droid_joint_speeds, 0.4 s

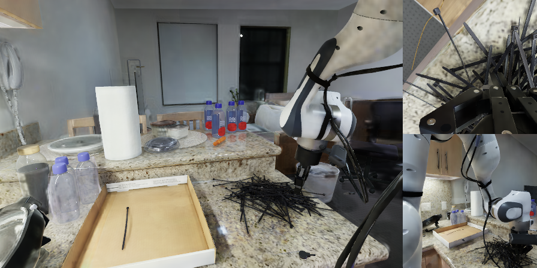R joints -22 9 1 -144 18 159 -64, 459 -172 31, 13 7 -99, -46 89 0, 4. Camera 14 425 408, 87 -43 -24, -45 -89 -2

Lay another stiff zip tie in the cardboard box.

[0.03, -0.39, 0.00, -0.01, -0.19, -0.37, 0.24, 1.00]
